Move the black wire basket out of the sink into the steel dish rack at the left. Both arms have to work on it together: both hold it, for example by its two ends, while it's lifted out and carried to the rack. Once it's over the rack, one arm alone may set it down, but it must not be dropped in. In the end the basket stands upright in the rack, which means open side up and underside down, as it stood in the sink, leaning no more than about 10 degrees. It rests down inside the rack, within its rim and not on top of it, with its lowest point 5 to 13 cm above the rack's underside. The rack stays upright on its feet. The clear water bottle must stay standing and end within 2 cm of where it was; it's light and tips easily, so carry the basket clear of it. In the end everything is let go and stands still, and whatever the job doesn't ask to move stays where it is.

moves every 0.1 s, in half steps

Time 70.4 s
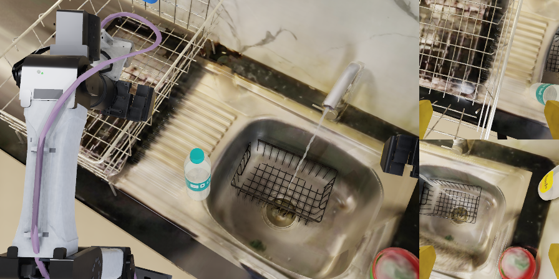C562 R592655323512587548597499477094 L458657355511587548597501477095

R494516501500494500460 L521508504500500500460
R489532505500486498460 L543518507498502502460
R482548504502478498470 L564528512498502502471
R477548507505472497490 L572530519498498502491
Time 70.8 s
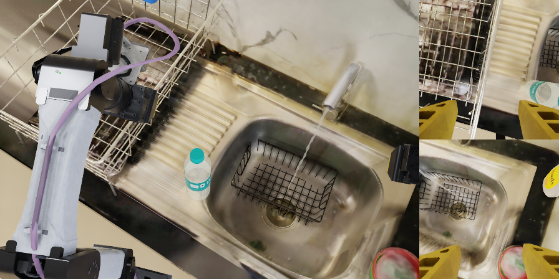C562 R592663323510589545598499481049 L465660355512588545596502472049

R474538510509470496495 L563528525500494502495
R472536514511468495500 L562530529502492502500
R473538516511466495500 L562534529503492503500
R471544517509464496500 L570536530503492503500
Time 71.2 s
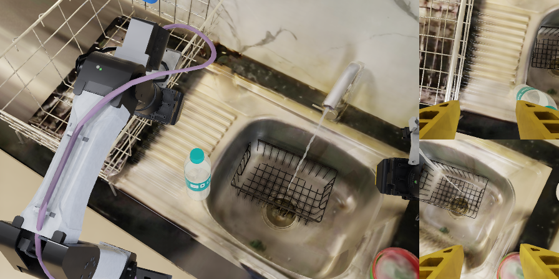C562 R589671323506588546600498491046 L476665357511590543595503470047

R477526515510472498500 L549524526504492501500
R475528516510470498500 L547526527504490501500
R473532516512468497500 L551530526504492501500
R468546513510464498500 L567540526504494501500
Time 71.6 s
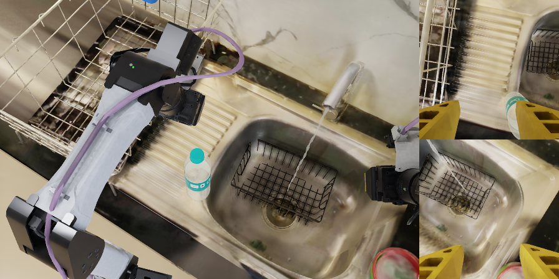C562 R587679325501588547600497503046 L485670359509590543595504470047

R472530512510472498500 L554534521
R474528514510470498500 L550536524502494502500
R473532516512468497500 L553534525504494501500
R468546513510464498500 L563544527503494503500
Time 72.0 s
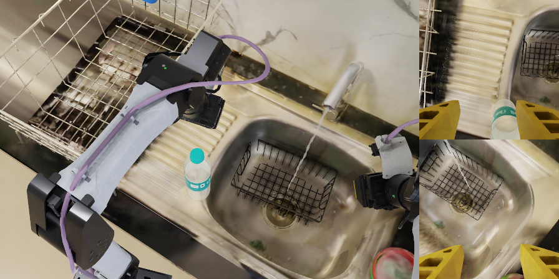C562 R583688326495588548598496517046 L496678362508591541595506468047

R472534510508472498500 L552536521
R472532512510470498500 L547538520504494501500
R471534517512468497500 L549540520504496501500
R466550514510464500500 L558550520
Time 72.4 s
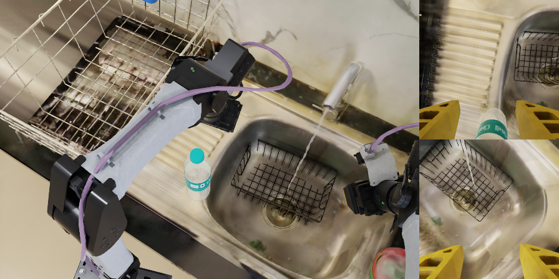C562 R580696327490587547596495529046 L504684363507591540594507467047

R472536512508470500500 L547544516
R472536514508470500500 L544550515502496502500
R471544517508468500500 L546552512502496502500
R464560514504464501500 L554564513503498503500
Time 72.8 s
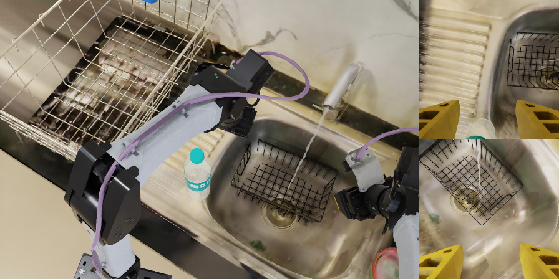C562 R577704328485587547591493541046 L512693364506592539594508466047

R470546511504470501500 L543554509
R470542515506470501500 L539556508500498502500
R470544515508468500500 L537558510502496502500
R466558514506464501500 L543570509503498503500
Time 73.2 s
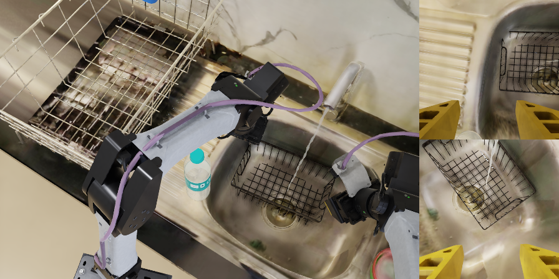C562 R574713329480587545585492552046 L519702365506592538593509464047

R471544508505470503500 L534560505
R470542511507470503500 L531564503
R469544515509468502500 L530564506502496502500
R462560513506464501500 L534576505502498502500
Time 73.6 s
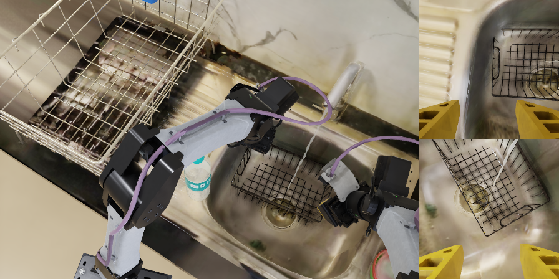C562 R572719330476587544579491561046 L523710364505593537592510463047

R467546507505470503500 L527564502
R468544511507470503500 L523568501501498504500
R469544515509468502500 L523568503503498503500
R462560513505464503500 L526582505501498504500
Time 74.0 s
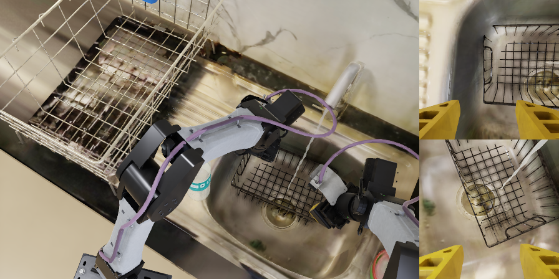C562 R568730332471587540569490572046 L528722364503593535592511461047

R466546505503470503500 L516570500
R467544507505470503500 L513572501501498504500
R466544512507470503500 L511572502502500502500
R463554508505468503500 L513578503
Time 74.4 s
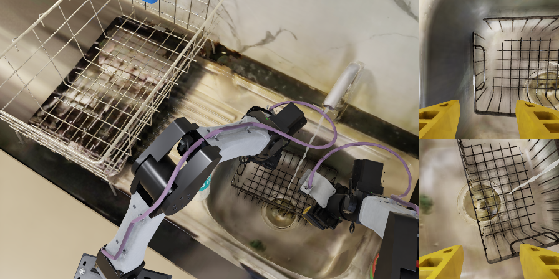C562 R565738334467587536559489580046 L530734364502594534591512460047

R466548501503472503500 L508572500501500504500
R470536503503476505500 L507560503
R472528504503478505500 L505548505
R474526502503480505500 L503542505
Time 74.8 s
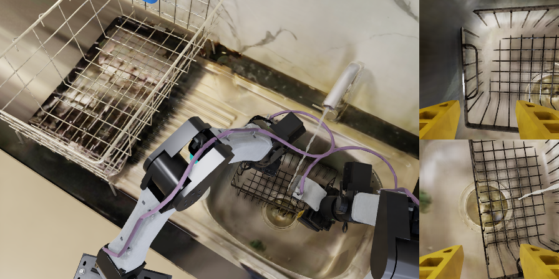C562 R562745335465587533551488585046 L532742364502594534591513460047

R476520501501482506500 L500540502501500504500
R478514503503486505500 L498538498
R478512503501486506500 L496534499
R478512503501488506500 L498528500
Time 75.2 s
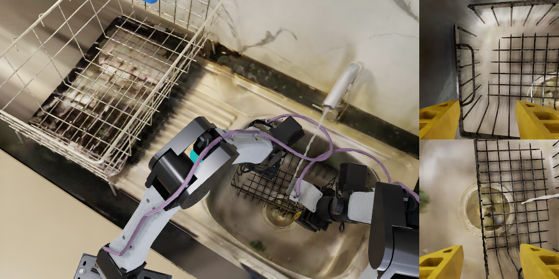C562 R561748335464587533547487587046 L532747364502594533591513460047

R480512500499488506500 L498528500
R480512500499488506500 L496530499
R482508500499488506500 L493528497
R482504500499490506500 L493522495
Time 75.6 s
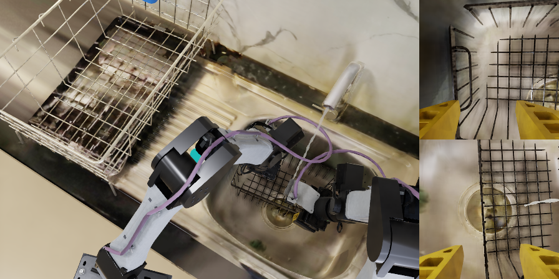C562 R560750336463587532545486588046 L532749364502594534591512460047

R483500498500492508500 L493518495
R483500498498492509500 L493514495
R485500497498494509500 L493514495
R485500495497494507500 L491516496499502506500
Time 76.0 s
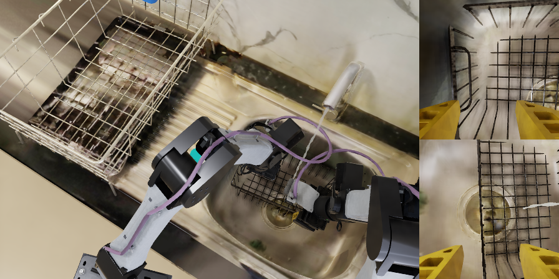C562 R559750336462587532544486589046 L532749364502594534591513460047

R486500493497496507500 L493514495
R490500494497496505500 L493510497
R495502495 L498502498
R497502495
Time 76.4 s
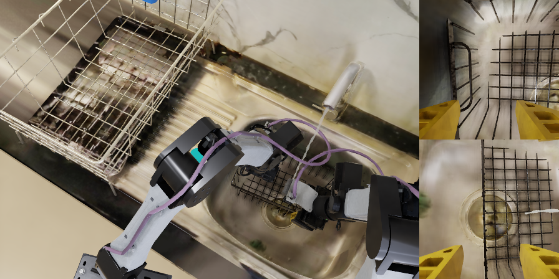C562 R558750336460586532542487590046 L531751364500594534590514460047

R499502494
R501502496
hold
hold
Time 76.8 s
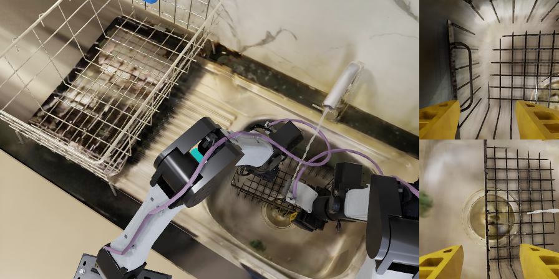C562 R558750336459586531542488590046 L531751364500594534590515459047

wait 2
R498506511504502499500 L502500502
R496514519508502498500 L505504505
R496524519508502498500 L505502505
R500530518508504498500 L505502505
R503532514506504499500 L507498505
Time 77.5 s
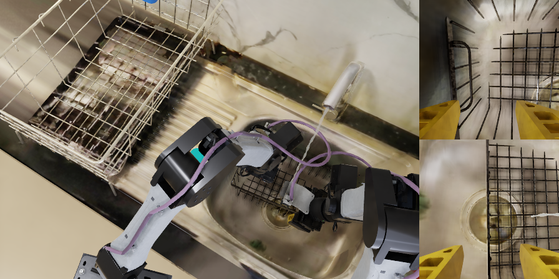C562 R557755336459586531541487590046 L531752363499594533590515459047

R505532511504504499500 L508496507
R503530505 L508496507
R503528503502504498500 L505498505
R503520503502504498494
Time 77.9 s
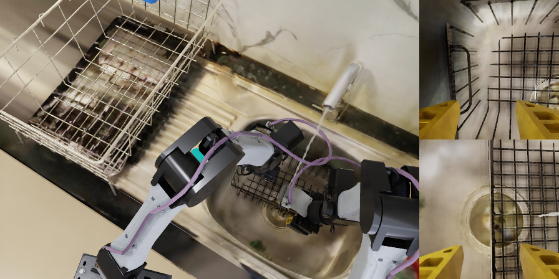C562 R557759336459586530541488591046 L532751364500594534590515459047

R502514500500504498494
R502508502500504498489
R503504503500504498489
R503502503500504498489
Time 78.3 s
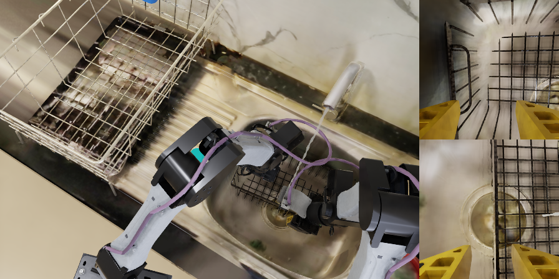C562 R557761335459586529541489591031 L532751364500594534590515459047

R503502503502504498489
R503502505502504498489
R503502505502506498489
R505502503500504498489
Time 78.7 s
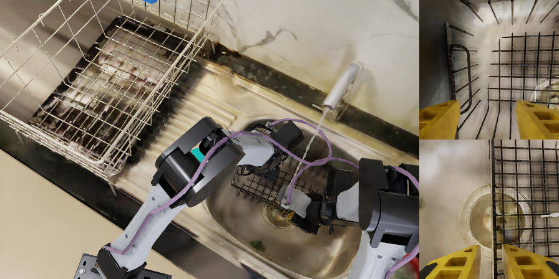C562 R556761336459586530541488590015 L532751364500594534590515459047

R504502499500504498491
R503504497500502498493
R503502497500502498495
R503502497500500500495
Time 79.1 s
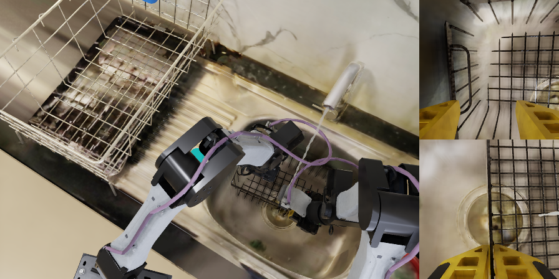C562 R557761336459586531542488590003 L532751364500594534590515459047

R501502496
R501502496
hold
R507494496500500500504
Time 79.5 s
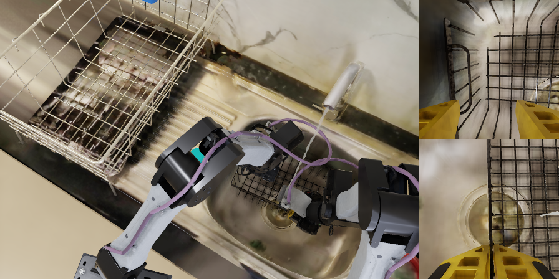C562 R557761336459586531542488590003 L532751364500594534590515459047

R511486494
R524484487
R533482484
R532482487
R529482492503496497500
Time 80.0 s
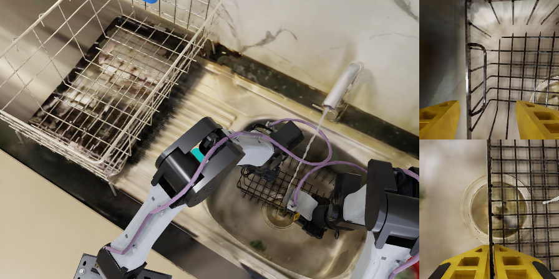C562 R560761333459586530545491589003 L532751364500594534590515459047

R526484496505494497500
R526484496505494497500
R526484496505494497500
R520484500505494497500
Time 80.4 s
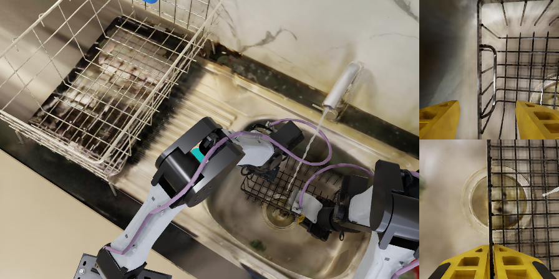C562 R563761332459586529544491589003 L532751364500594534590515459047

R518486500505494497500
R520488500505496497500
R522490499505496497500
R520490500505496497500
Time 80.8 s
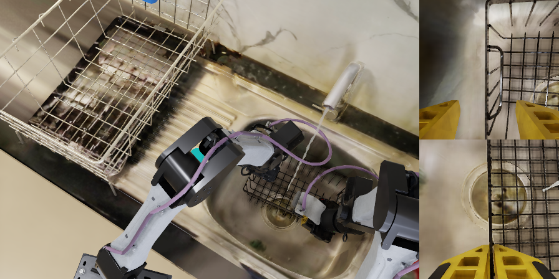C562 R565761331459586529544491589003 L532751364500594534590515459047

R515490503505496497500
R511490504505496497500
R509490504505496497500
R509490504505496497500
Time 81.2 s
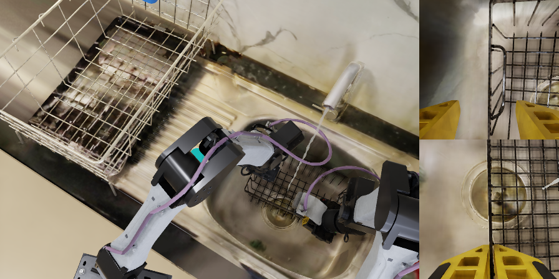C562 R565761331459586529544491589003 L532751364500594534590515459047

R509490504505496497500
R509490504505496497500
R506490507505496497500
R504490507
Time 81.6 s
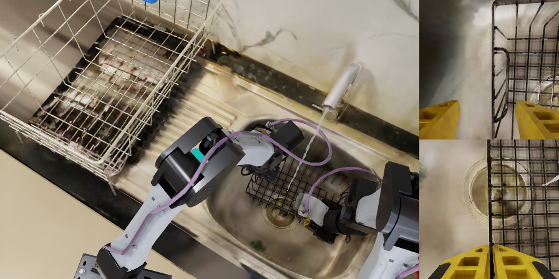C562 R566761330459586529543490590003 L532751364500594534590515459047

R502492508
R500494508
R498494509
R498494509
R498496509
R497496507
R497496507
R497496507
R497496507
R497496507
R497496507
R497496507
R499496506
R499496506
R499498506
